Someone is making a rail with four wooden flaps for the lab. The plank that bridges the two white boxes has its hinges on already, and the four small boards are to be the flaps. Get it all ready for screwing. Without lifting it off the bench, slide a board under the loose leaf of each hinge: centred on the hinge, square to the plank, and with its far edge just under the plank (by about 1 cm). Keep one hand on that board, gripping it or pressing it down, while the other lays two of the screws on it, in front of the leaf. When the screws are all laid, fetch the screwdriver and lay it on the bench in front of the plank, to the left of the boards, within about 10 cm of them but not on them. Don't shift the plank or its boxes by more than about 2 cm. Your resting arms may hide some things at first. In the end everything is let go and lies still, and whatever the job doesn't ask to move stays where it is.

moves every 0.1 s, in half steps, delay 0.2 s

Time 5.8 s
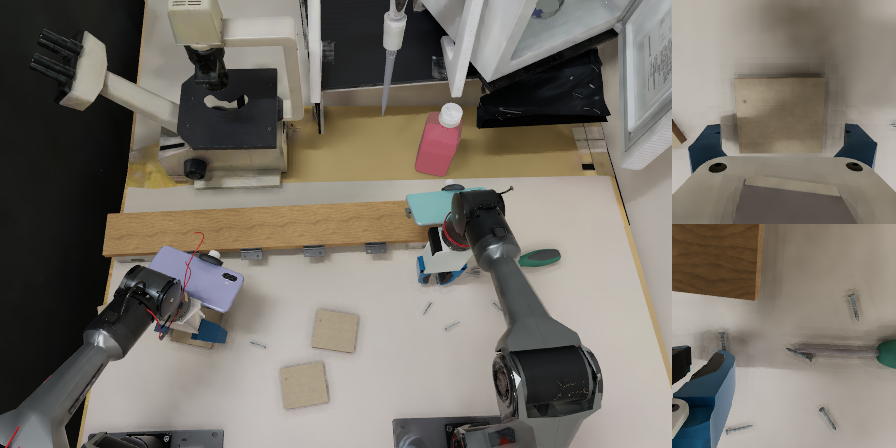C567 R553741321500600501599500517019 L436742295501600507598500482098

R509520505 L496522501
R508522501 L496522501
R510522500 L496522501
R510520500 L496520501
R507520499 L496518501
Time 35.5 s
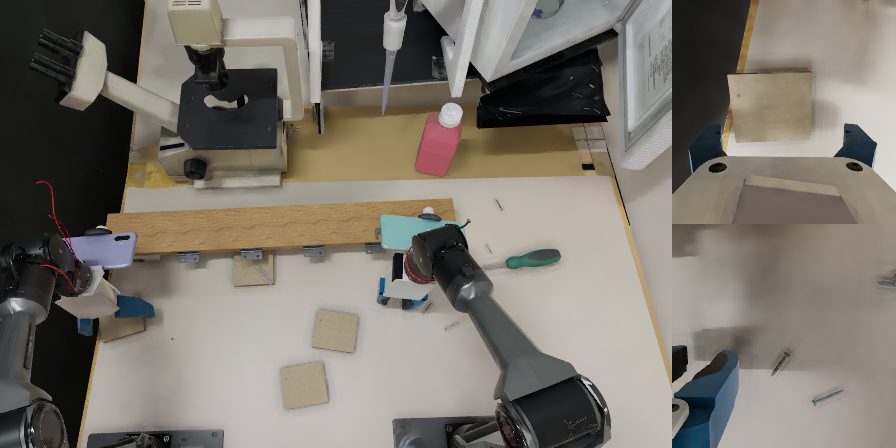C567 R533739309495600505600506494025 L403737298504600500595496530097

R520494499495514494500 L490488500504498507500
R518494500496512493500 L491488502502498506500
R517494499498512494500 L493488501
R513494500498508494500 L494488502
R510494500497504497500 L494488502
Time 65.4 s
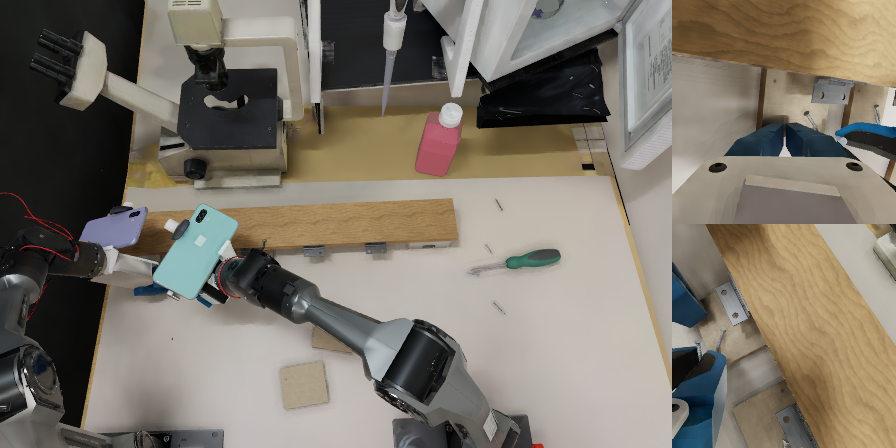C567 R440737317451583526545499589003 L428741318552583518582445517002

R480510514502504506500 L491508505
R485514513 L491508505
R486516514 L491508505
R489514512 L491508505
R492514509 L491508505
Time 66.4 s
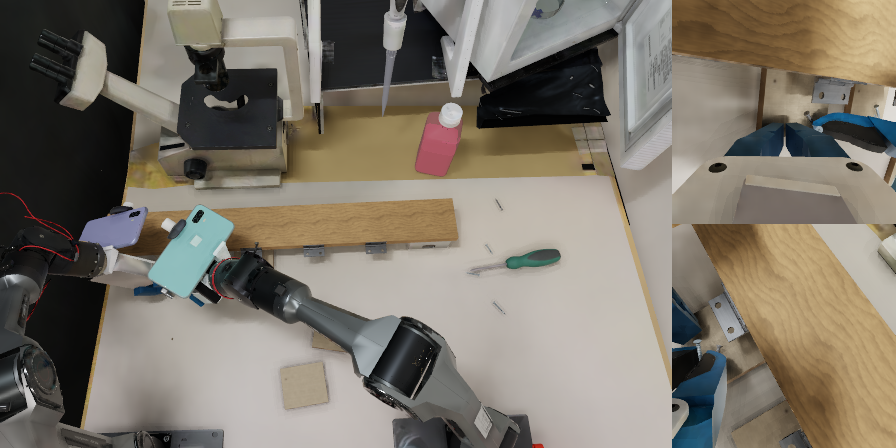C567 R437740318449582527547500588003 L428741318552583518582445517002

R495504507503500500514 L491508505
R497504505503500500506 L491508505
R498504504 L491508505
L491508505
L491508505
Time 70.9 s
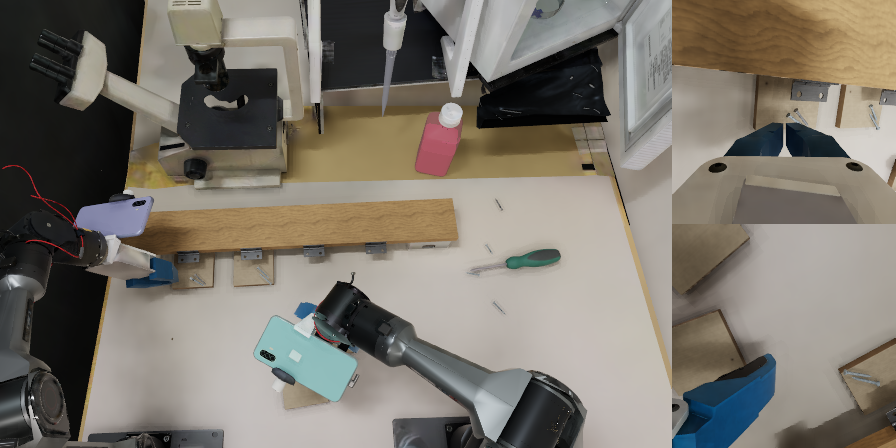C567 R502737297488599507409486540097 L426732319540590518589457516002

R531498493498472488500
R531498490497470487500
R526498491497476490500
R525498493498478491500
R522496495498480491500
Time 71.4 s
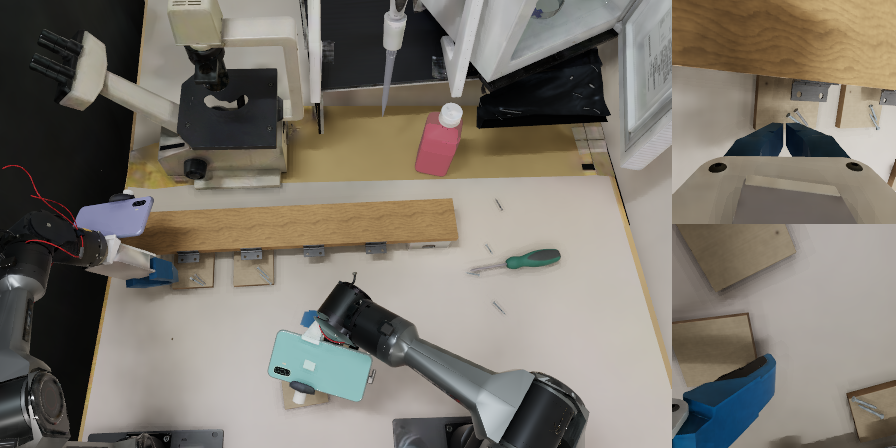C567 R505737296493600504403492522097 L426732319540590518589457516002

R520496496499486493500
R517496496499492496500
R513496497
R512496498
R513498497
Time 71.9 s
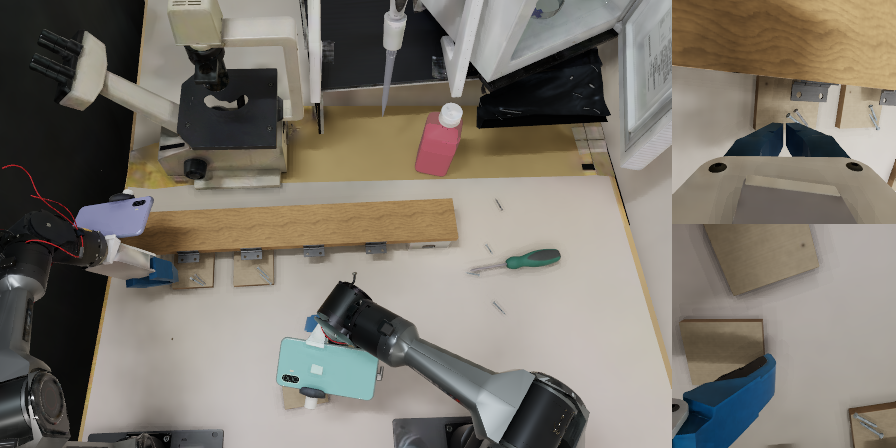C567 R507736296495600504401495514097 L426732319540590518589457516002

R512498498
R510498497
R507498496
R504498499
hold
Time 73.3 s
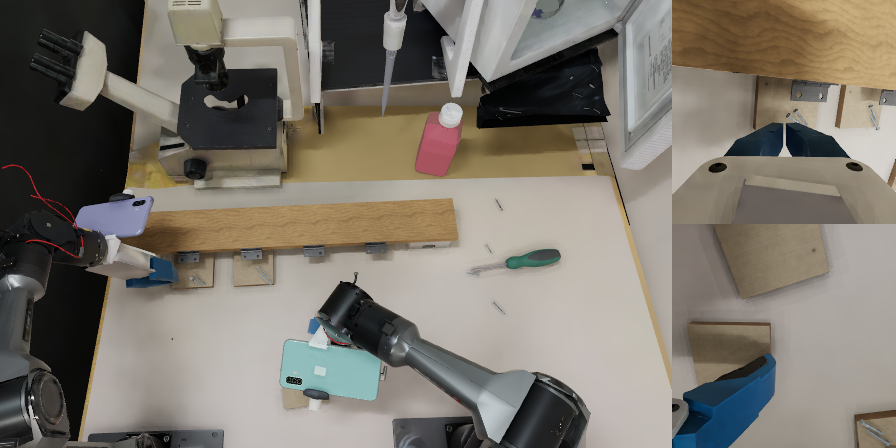C567 R508738294498600501401498512097 L426732319540590518589457515002

R477518501
R477518501
R481518502
R484520503
R488522502
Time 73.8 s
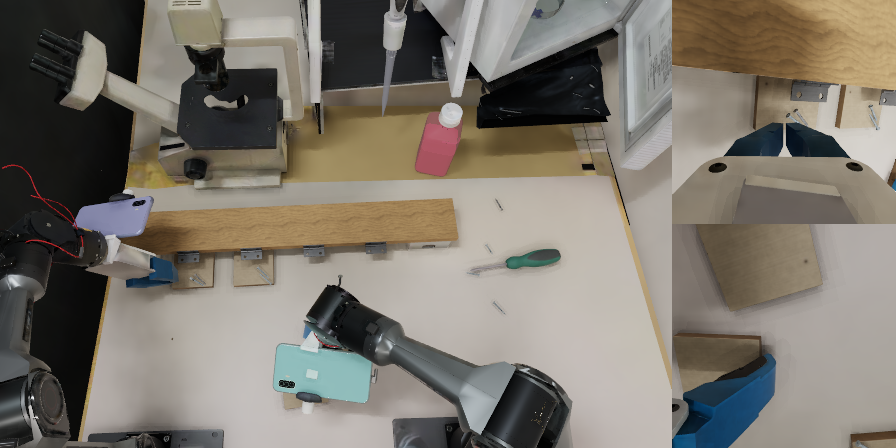C567 R505741294499600501401499512097 L426732319540590518589457515002

R492522499
R494520499
R494514499
R493510501
R494510499
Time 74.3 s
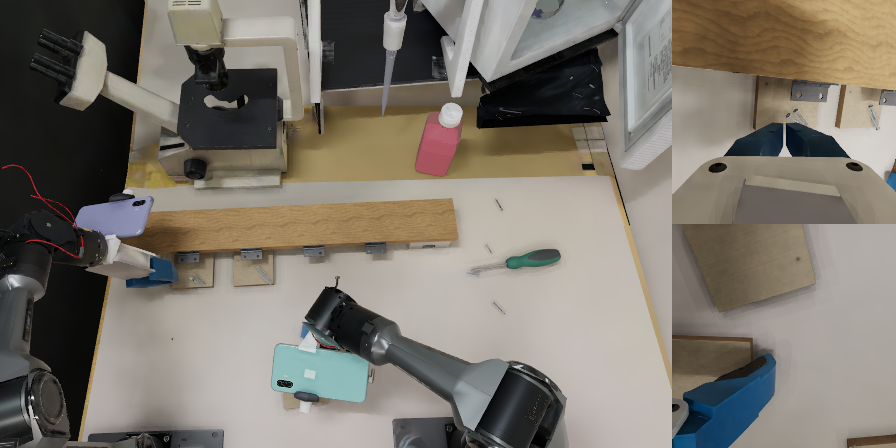C567 R505743294499600501401498512097 L426732319540590518589457515002

R494508499
R494508499
R496506498
R497504500499500498473
R497502500499500498473
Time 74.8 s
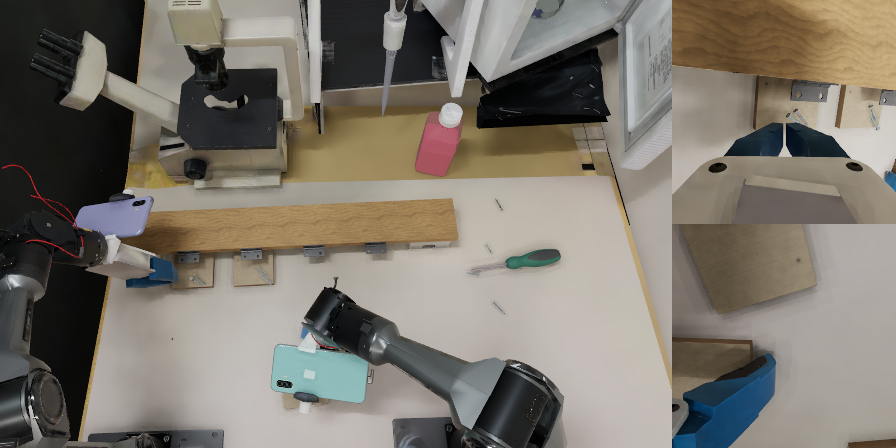C567 R505744294499600501401499512097 L426732319540590518589457515002

R497500500500500500486
R498498501500500500494
R498498501500500500494
R498498501500500500495
R498498501500500500505
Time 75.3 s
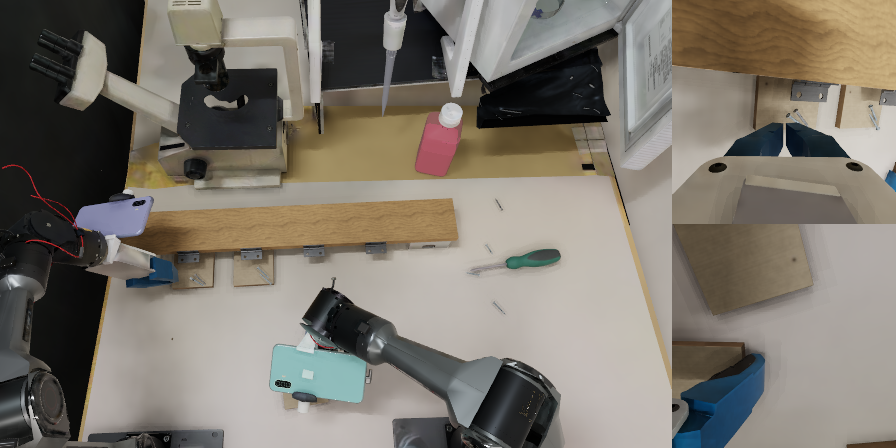C567 R504745294499600501401499512075 L426732319540590518589457515002

R500500500
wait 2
R506500511500498500508
R512502521
R524502542500494500500
R535504559500492500500
R541504570500490500500
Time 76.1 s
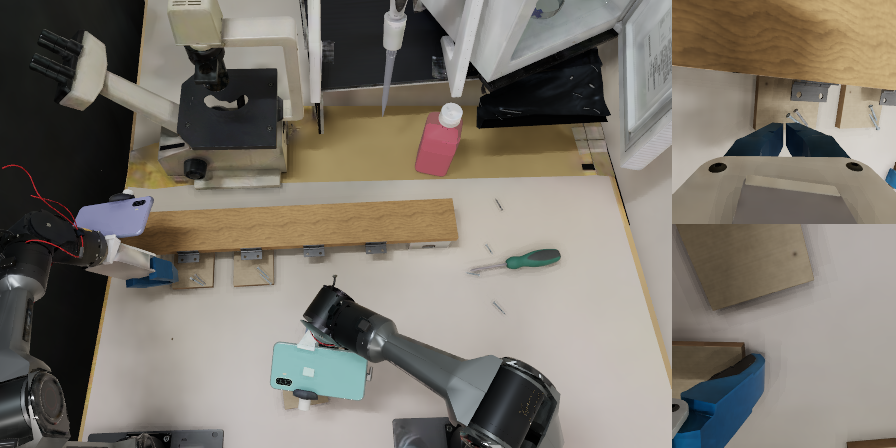C567 R505745296499600501401499512076 L426732319540590518589457515002

R541502572500490500500
R540502571500490500500
R541502570500490500500
R540502565499490498500
R538502559499490498500
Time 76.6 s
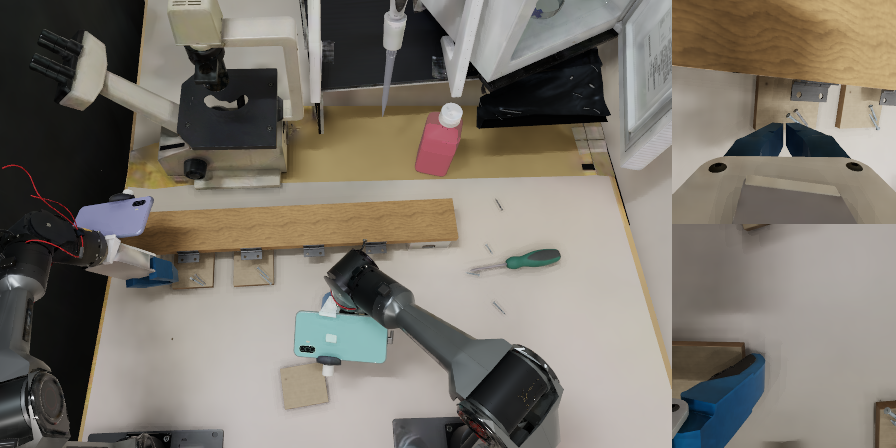C567 R513745311499600501400498506076 L426732319540590518589457515002

R526502538499492498500
R522502531499492498500
R523502528499492498500
R521502522
R519502520500494500500
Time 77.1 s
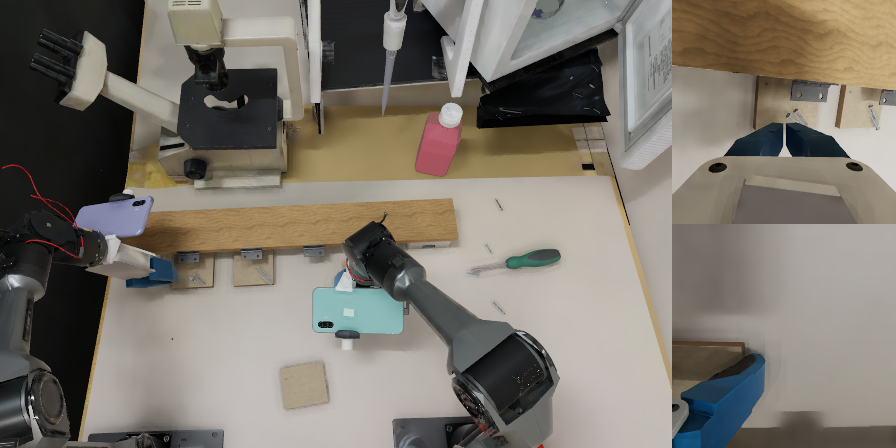C567 R518745321499600501400499500076 L426732319540590518589457515002

R518502519500494500500
R515502519
R514502517499496498500
R513502515499494498500
R514502517499494498500
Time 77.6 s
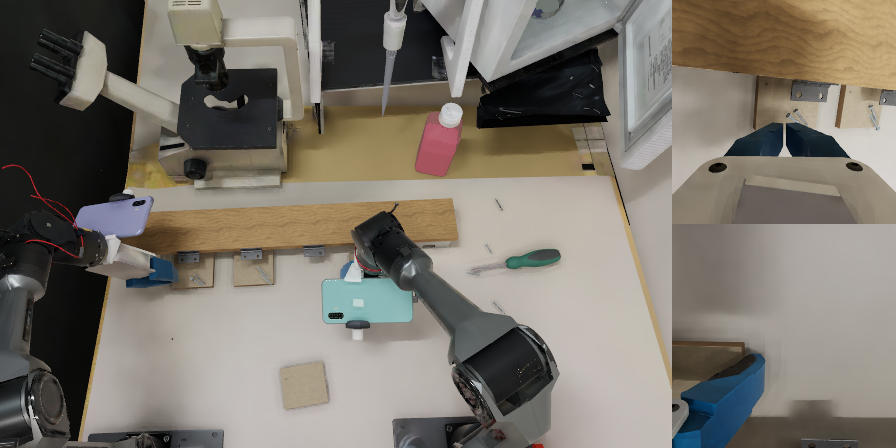C567 R520745324499600501400499497076 L426732319540590518589457515002

R513502513
R513502513500496500500
R514502511
R512502508
R508502506
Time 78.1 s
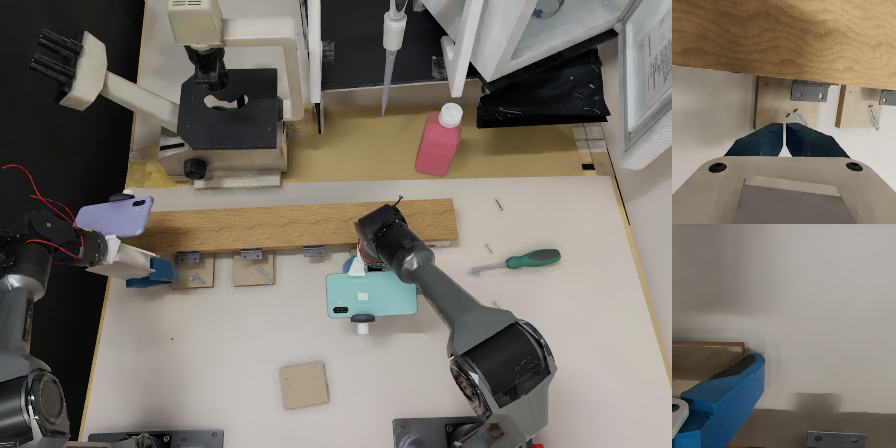C567 R522745327499600501400499494076 L426732319540590518589457515002

R505502503
R505502503
R505502503
R505502503
R503502503
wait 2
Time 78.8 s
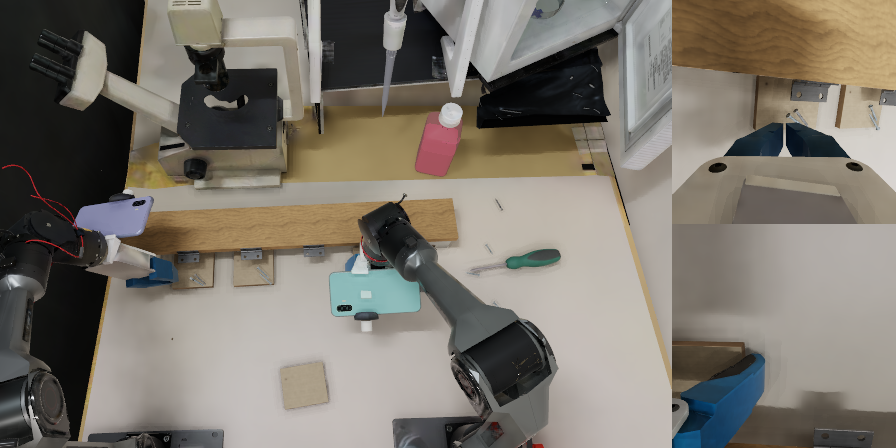C567 R523745328499600501400499494076 L426732319540590518589457515002

hold
R500502500500500500514 L511500501
R500502500500500500512 L524500501500500497500
R500478500500498500506 L549502504501498494500
R499452498 L566504505499496493500
R499448498504506502500 L583506504501496492500
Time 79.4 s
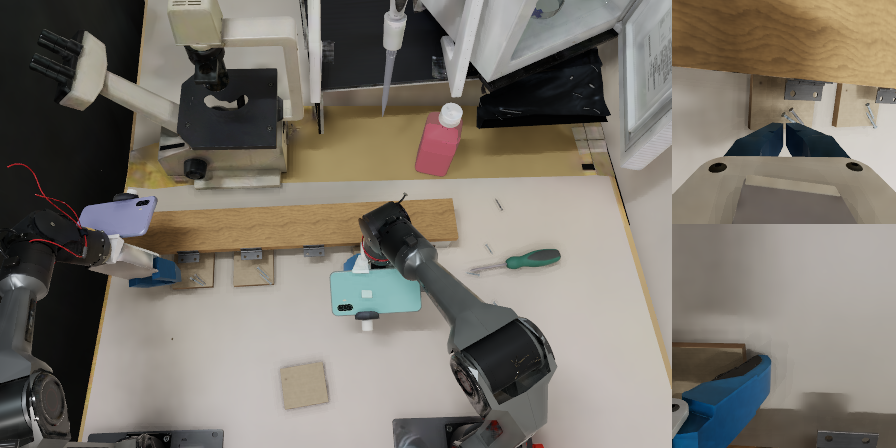C567 R523745328499600500400499494088 L429732319541590517589457514002

R499452498508512504500 L588506506500496490500
R500452497511526507500 L590508506500496490500
R502448493511538507500 L590508506500494490500
R509458480506546508500 L589508505500494490500
R517470468502548506500 L588508506500494490500
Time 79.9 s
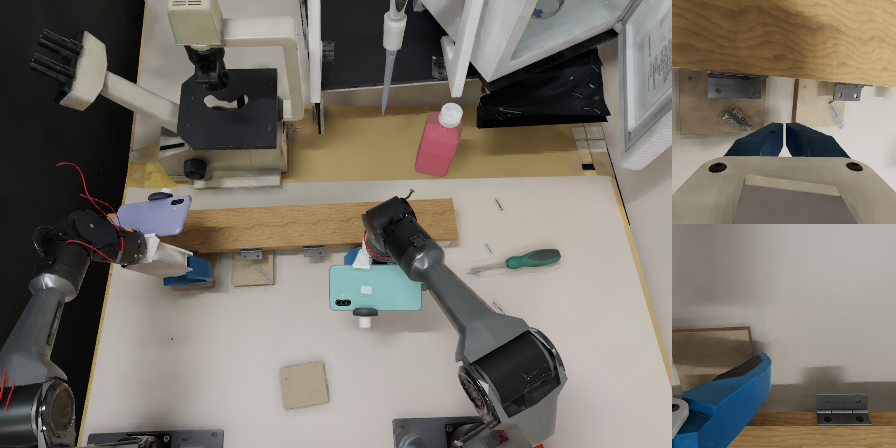C567 R523736329497600506400496505088 L447732320545587518587452513002

R526484453497548503500 L588508506500494490500
R530492445494548502500 L588508506498494491500
R533498442494550502500 L588512503497494490500
R533500442495550504500 L588516503495494491500
R534500447495550504500 L588516506497494490500
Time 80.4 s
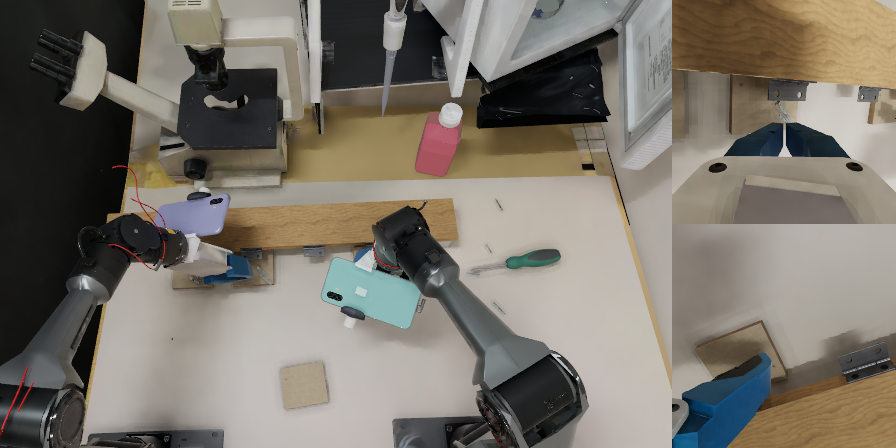C567 R529733322497600507408495538088 L465732321550585520584448513002

R535498454496550501500 L587514509497494490500
R540500467496550501500 L587512512498494491500
R547500472494552502500 L587510514498494491500
R555502476496552501500 L587508514498494491500
R555502476497550503500 L587508514498494491500
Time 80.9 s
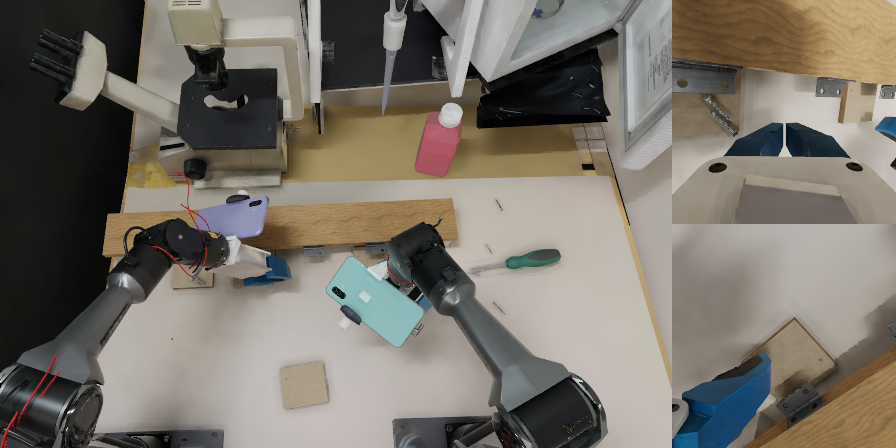C567 R537734315499600505426496567088 L483733322554582519581443513002

R554502474497550503500 L588508513498494491500
R552502478494550502500 L588510513498494491500
R550502480497550503500 L588510513498494491500
R550504480497550503500 L587510514498494491500
R551504477498550501500 L585510513498494491500
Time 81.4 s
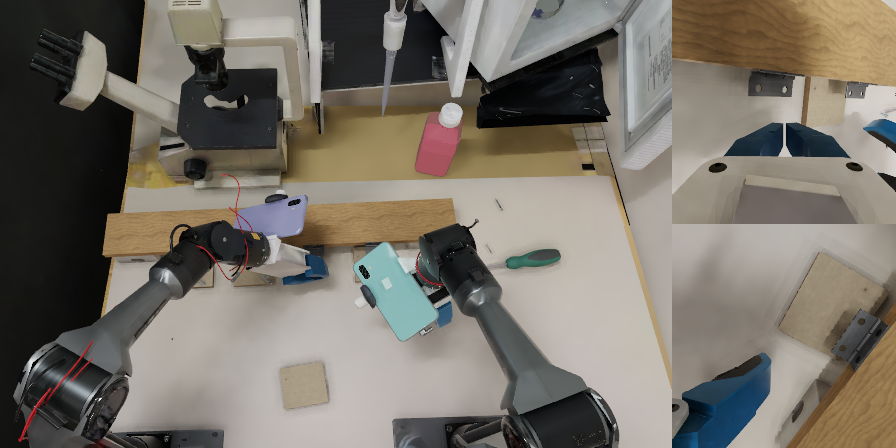C567 R550735312500600502454498589088 L501734323558579520578439513002

R550504480500550503500 L584510514498494491500
R550502482503552503500 L567508512499494493500
R550502485503550503500 L551508512499494496500
R547504485503550503500 L529508510499494496500
R545504486503550503500 L513508510
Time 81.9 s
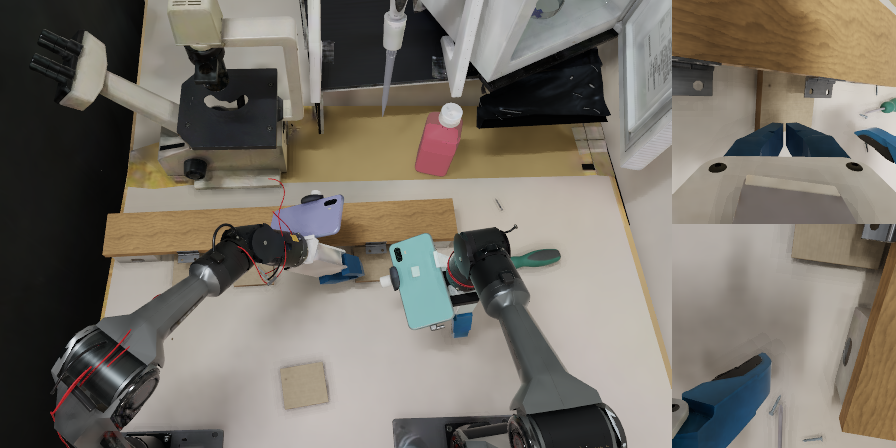C567 R562737307501600500487500599088 L517734324562576520575436513002

R543502486503550503460 L505522509
R538502487503550503460 L502536509
R531502488503550503460 L501546507
R527502489501550502465 L497552503
R521500491501552502478 L496542501
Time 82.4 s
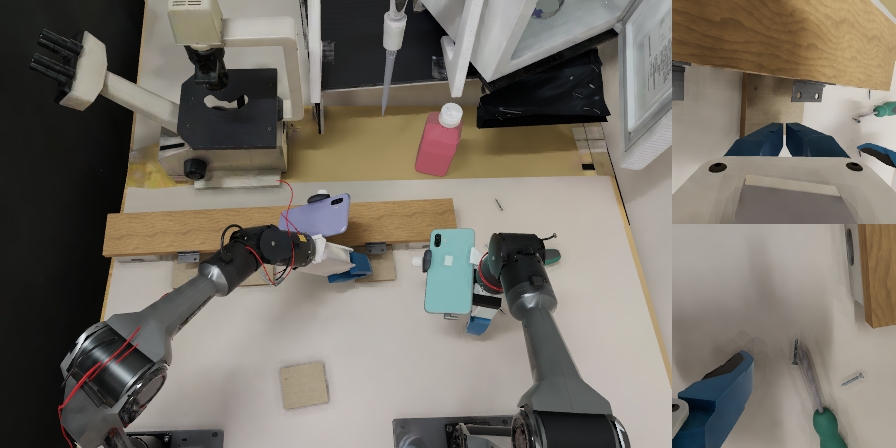C567 R573738305501600501521499598040 L519736325563575522574434514002

R516500492501552504493 L496530501
R515502493501550504500 L496522501
R513502494500546503500 L496518501
R506502498501534502500 L496520501
R507500499501534502500 L496516501
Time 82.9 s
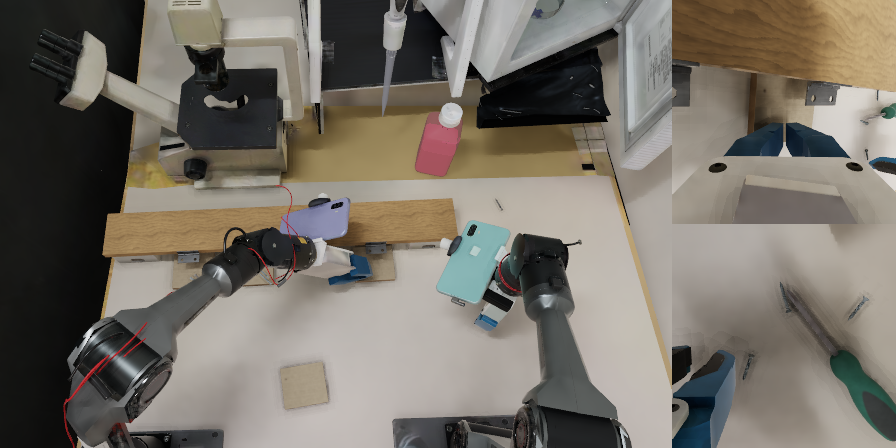C567 R578738303501600500553499585019 L519739326563575522574434514002

R508500501501536502500 L497510500
R507500499501532502500 L497508500
R506500501501526502500 L497508500
R503500500501522502500 L497508500
R500500500501516502500 L497506500
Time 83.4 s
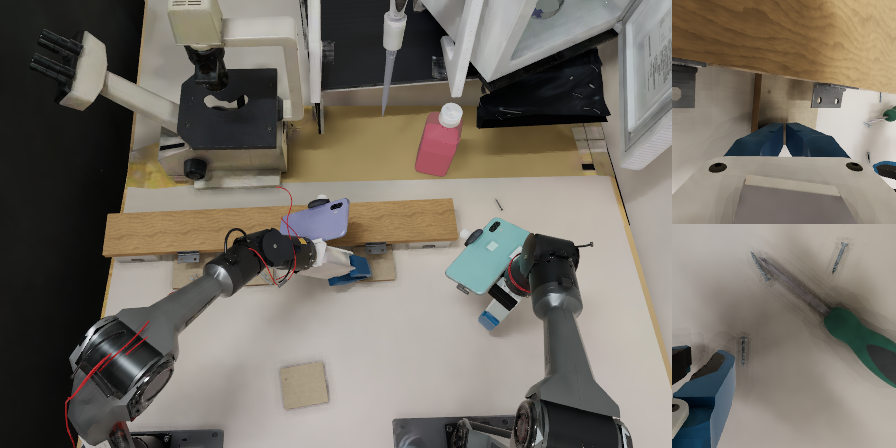C567 R580739303502600501570499572019 L519740326563575522574434515002

R497498503501510502500 L497506500
R497498503 L497506500
R494498502 L497506500
R494498502 L497506500
R494498502 L497506500
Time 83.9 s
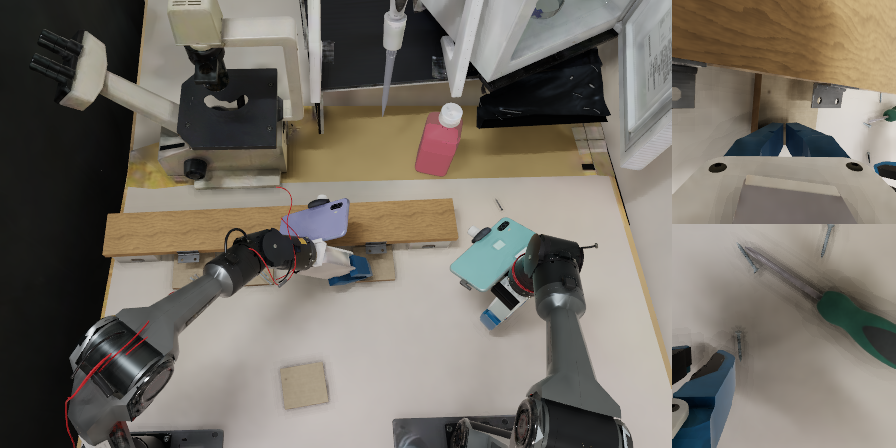C567 R581739302502600501574498568019 L519740326563575522574434515002

R494498502 L497504500
R496500501 L497504500
L499504498
L499504498
L499504498
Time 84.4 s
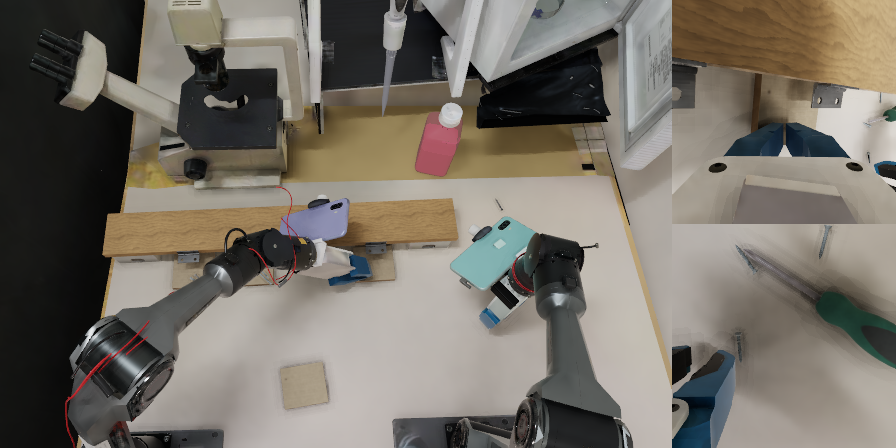C567 R580739303501600501575498567019 L519740326563575522574434515002

L499504498
L499504498
L499504498
hold
R505504506 L497504500
R511508514
R522514524500496500500
R529516533 L499504498
R527520530
R519522523
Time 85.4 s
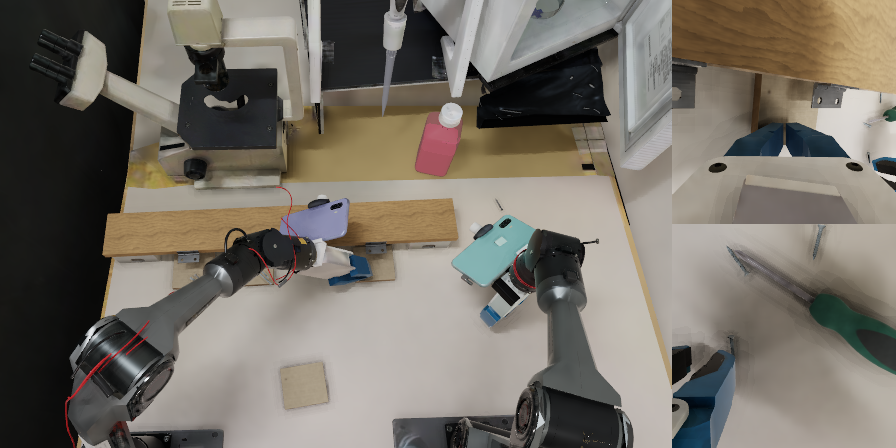C567 R583741305501600500575500567019 L519740326563575522574434515002

R511524514
R508526509
R505522503 L499504498
R503518497
R503516497
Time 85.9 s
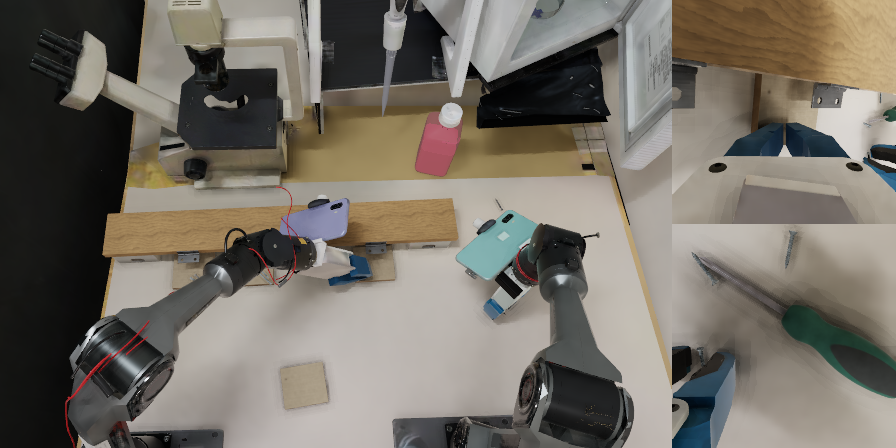C567 R585745309501600501574499567019 L519740326563575522574434515002

R503514497
R503514497500496500495
R503516497500498500495
R503514497500498500495
R506514498500498500495
R506514498500498500495
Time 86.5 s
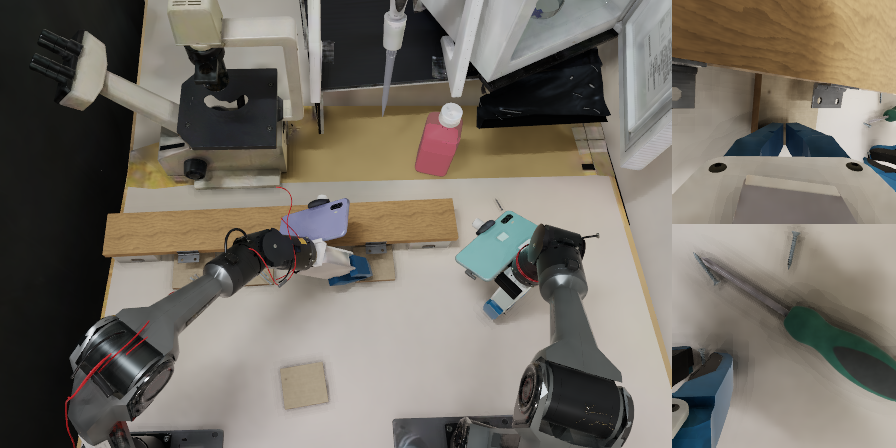C567 R584745308500600501574499567013 L519740326563575522574434515002

R506514498500498500495
R506514498499498498495
R505514496499498498495
R505512496
R503512497
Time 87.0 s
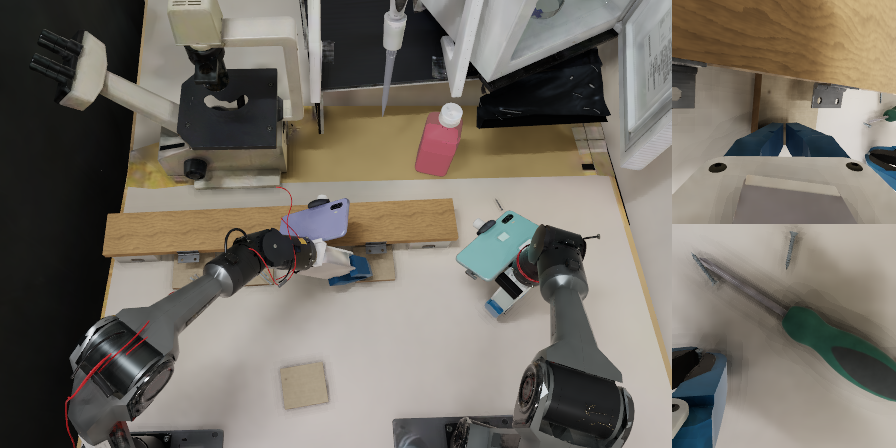C567 R584745309500600501574499567004 L519740326563575522574434515002

R503512497
R503494497500498500508
R503476497
R503466497
R504456499
R503462497
R503474497
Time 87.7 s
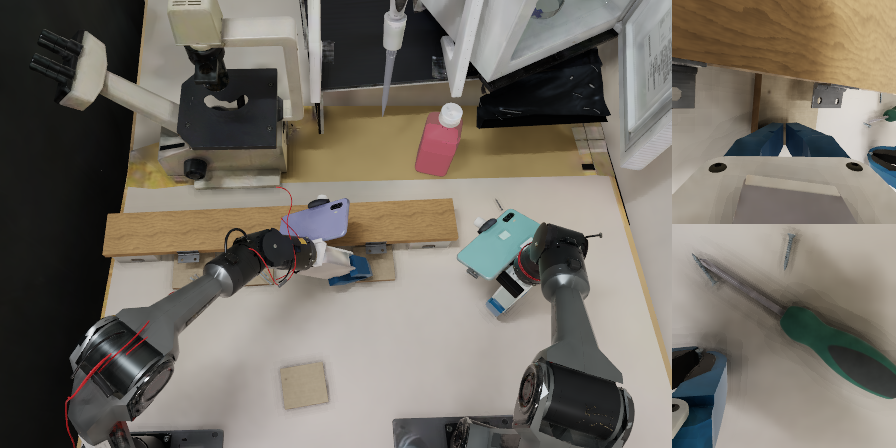C567 R585743309500600502574499567004 L519740326563575522574434515002

R503484495
R503486497
R503486497
R503486497
R503490497
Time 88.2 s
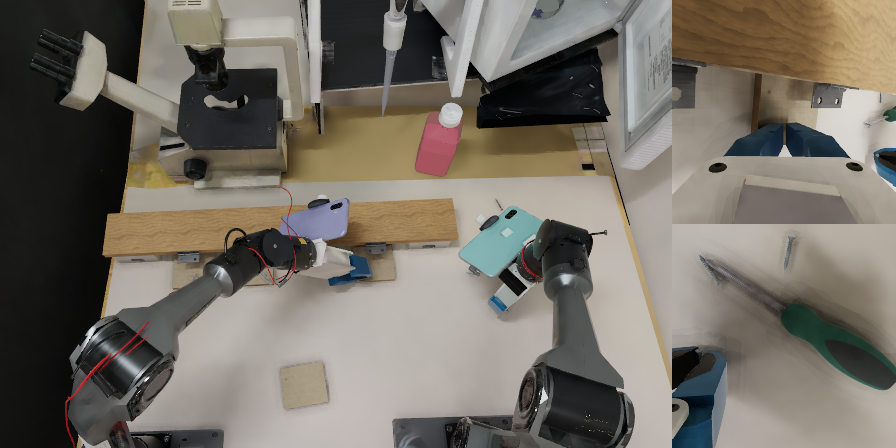C567 R585741309500600501574499567004 L519740326563575522574434515002

R503494497 L499504498
hold
hold
hold
hold
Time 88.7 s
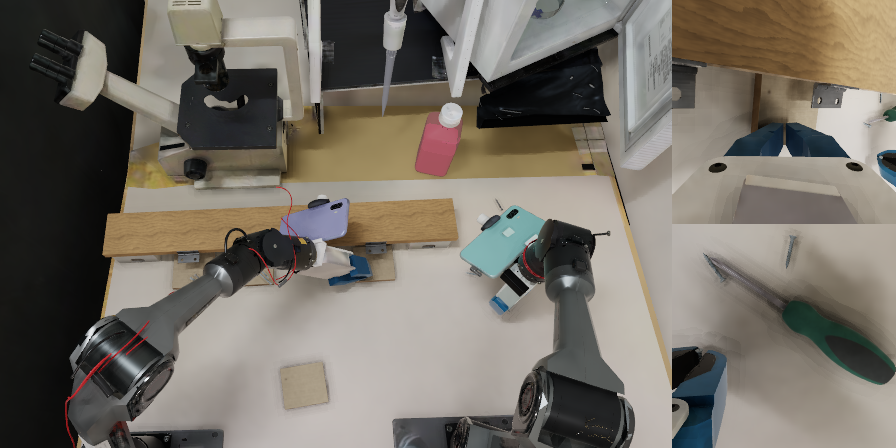C567 R585740309500600502574499568004 L519740326563575522574434515002

R488498504501498502500
R478498508504498505500
R453498515509496511500
R430496521511492517500
R414498524514492520500
R408500526515492521500
R409500528516492523500
R410500529518492522500
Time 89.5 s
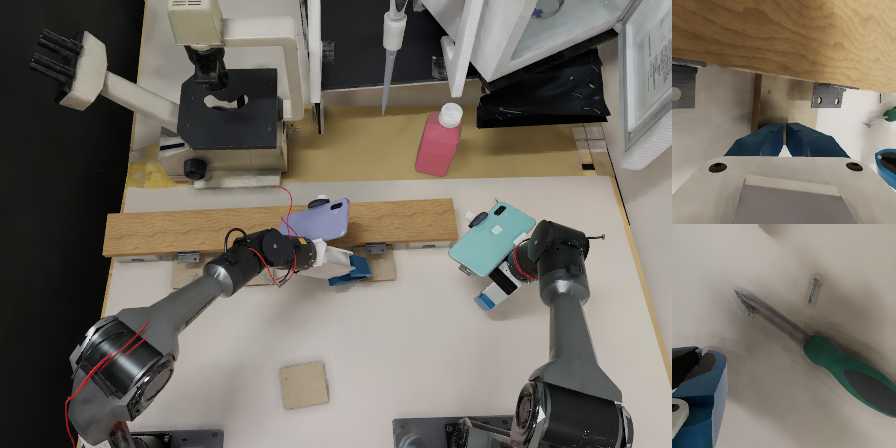C567 R573738312490599508571501571004 L519740326563575522574434515002

R410498529518492522500 L499504498
R408498529516492520500
R409496531518492519500
R410496529519494520500
R410496529519494520500
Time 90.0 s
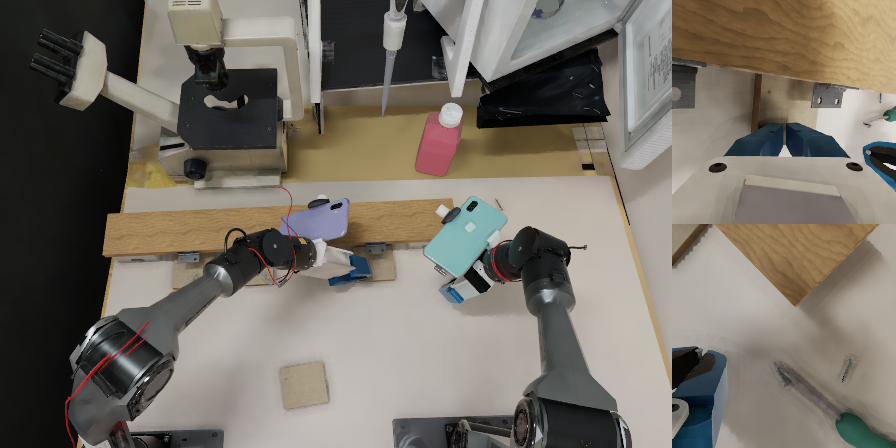C567 R556737317476595518566503575004 L519740326563575522574434515002

R410496529519494520500
R416496530519494520500
R426496527518496519500
R448496519513498513500
R457498517513498513500
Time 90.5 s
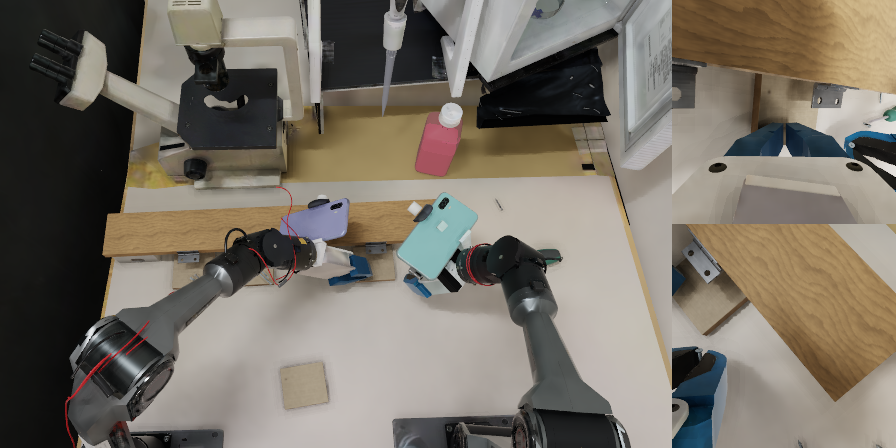C567 R539736322462588527561502579004 L519740326563575522574434515002

R460498514513498513500
R467500514512498511500
R470504514510500510500
R475508513509500508500 L499504498
R480510511505500506500
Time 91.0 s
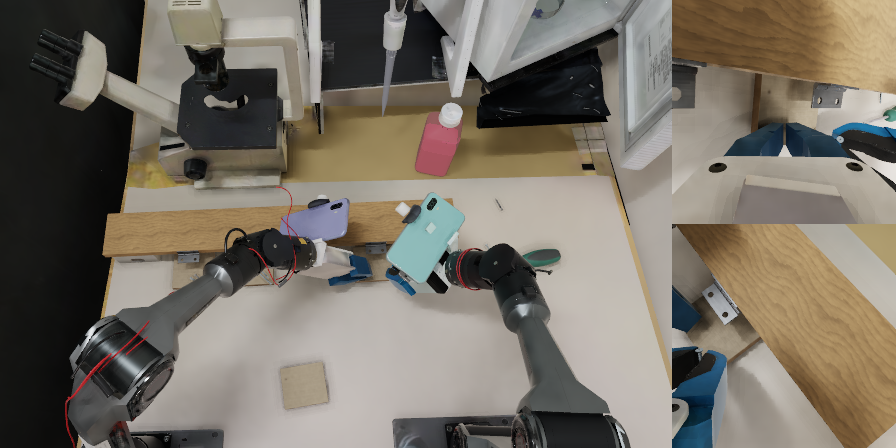C567 R531736324454583533559500581004 L519740326563575522574434515002

R486514509
R489520506
R489526506
R493522504
R496520501
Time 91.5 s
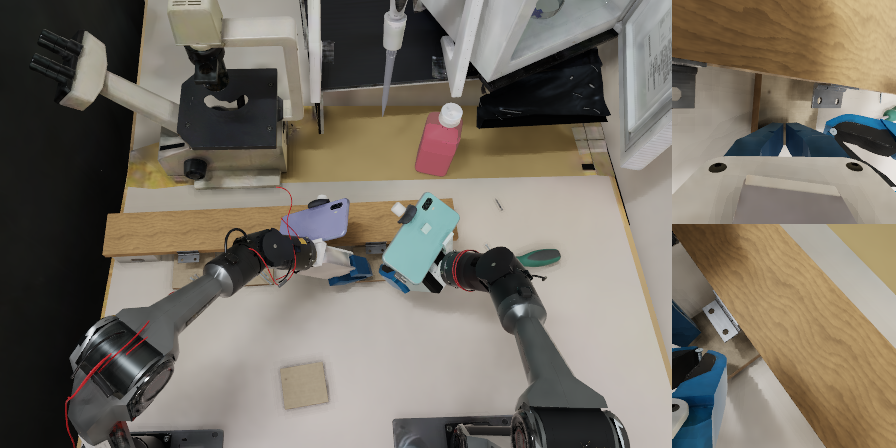C567 R529737326452580535558499582004 L519740326563575522574434515002

R497518500
R497518500
R497516500
R499514498 L499504498
R499512498
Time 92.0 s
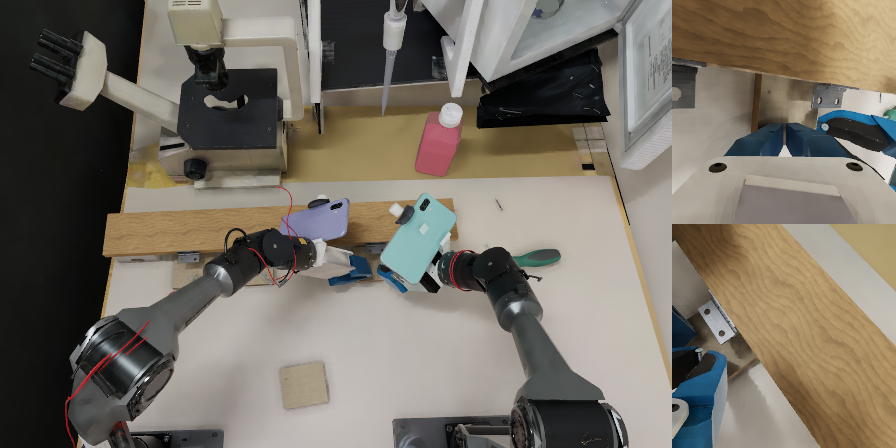C567 R528738327451580535558499582004 L519740326563575522574434515002

R499512498498504501514
R499510498500504500506 L499504498
R499506498
hold
hold
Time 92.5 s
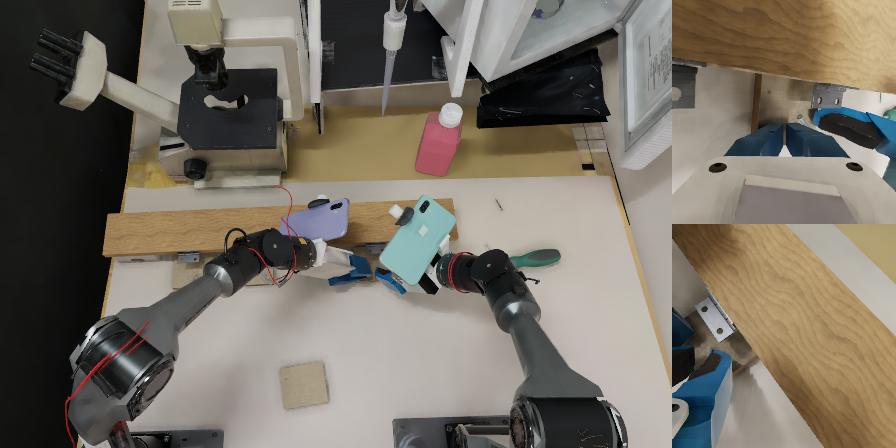C567 R528740326452580536559499581010 L519740326563575522574434515002

hold
hold
hold
L499504498
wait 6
R507492496497502500500
R513484494495502497500
R535480487489506493500
R554478484487510490500
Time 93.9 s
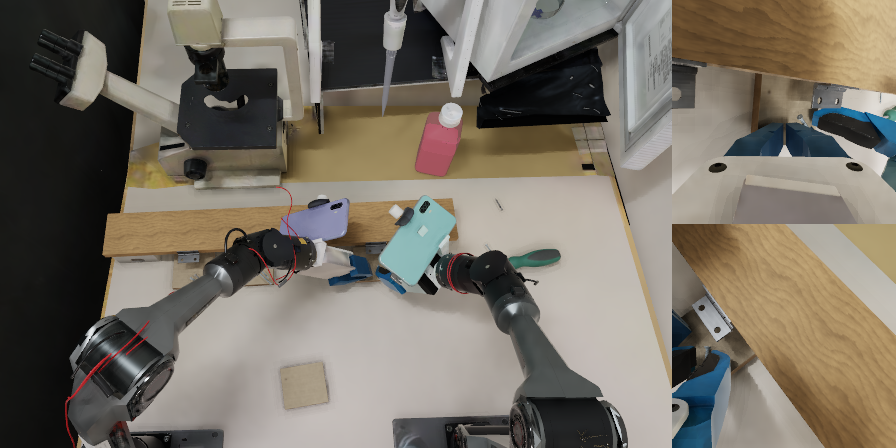C567 R529740326453581536560500580010 L519740326563575522574434515002

R573486482483512488500
R583494481481514487500
R589500482483514485500
R590502481483514485500
R588502490483514485500
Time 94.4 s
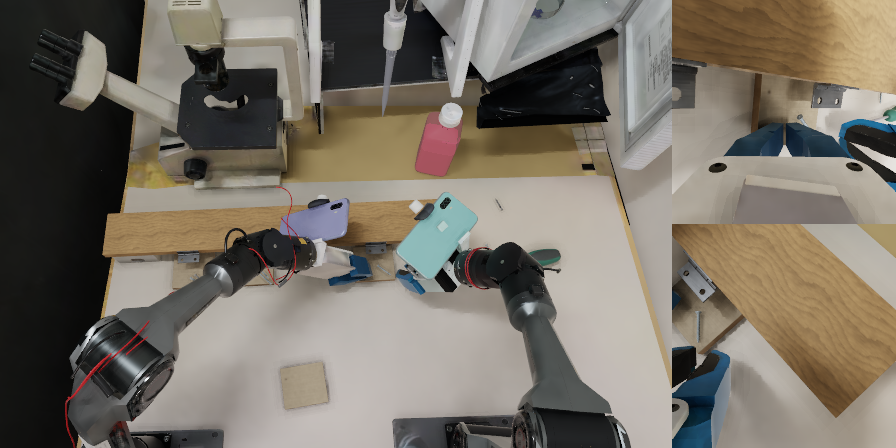C567 R542737323462587531567503574010 L519740326563575522574434515002

R587502502483514485500 L499504498
R582504518483516485508
R581506530481516487508
R577506535480516485500
R572506534483516485500
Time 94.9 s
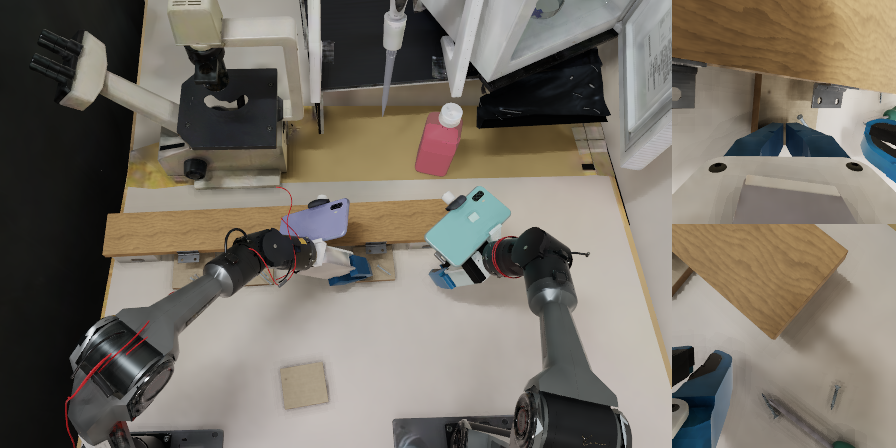C567 R558737326474593525575503567017 L519740326563575522574434515002

R551506518486512489500
R544506513486512489500
R541506513486512489500
R533504509487510490500
R532504508488510489500
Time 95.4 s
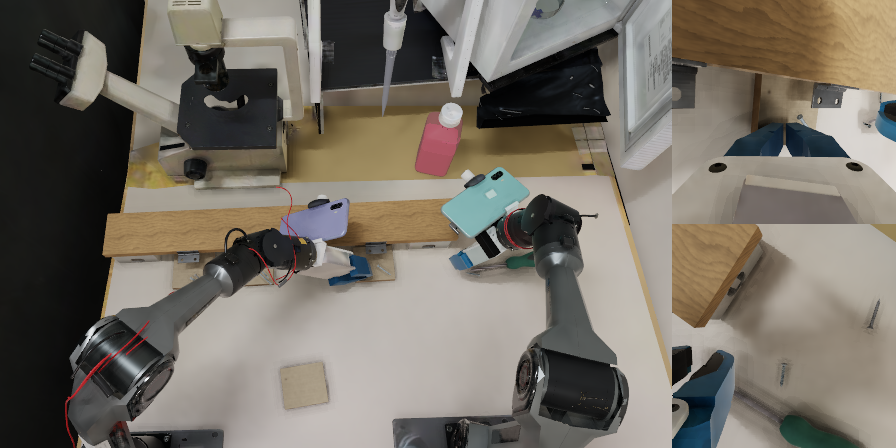C567 R568738333483597520581502559017 L519740326563575522574434515002

R528504506488510489500
R525504503488510489500
R524502504488510489500
R523502502490510490500
R523502502490510490500
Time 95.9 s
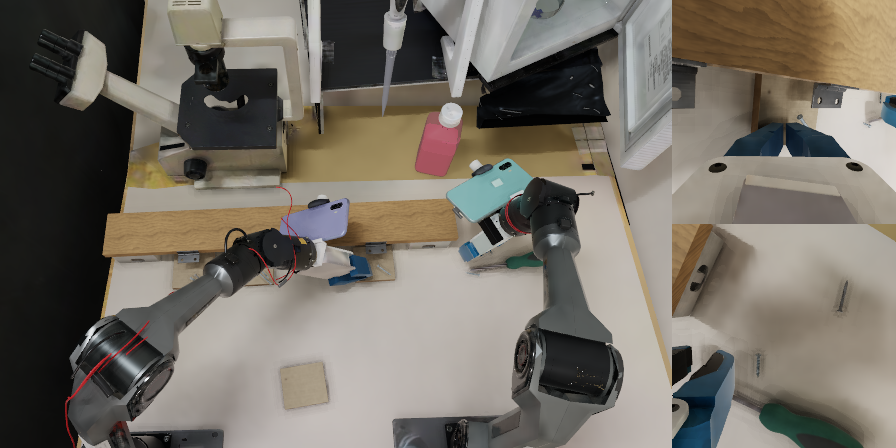C567 R573738335491598515585500553017 L519740326563575522574434515002

R521502501491508492500
R518502500491506492500
R518502500492506491500
R516502497494504492500
R512502496493502495500 L499504498
